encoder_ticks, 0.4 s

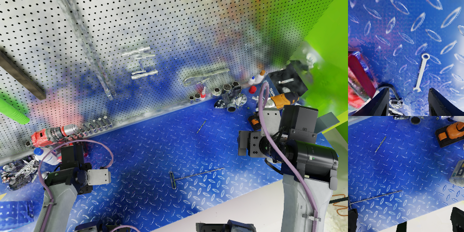R joints -13 74 90 -79 -7 -11, 272 -271 319, 46 2 -89, 0 -100 -2, 90. L joints 13 67 37 -48 -12 94, 194 313 93, 15 26 -95, -97 -15 -19, 37. Camera 71 -22 892, 44 -1 -90, 0 -100 1
1902,2891,3076,1144,1968,1926,90,2196,2807,2465,1504,1907,3123,37

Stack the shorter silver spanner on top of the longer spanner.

1902,2891,3076,1144,1968,1926,90,2320,2866,2443,1530,1906,3299,38
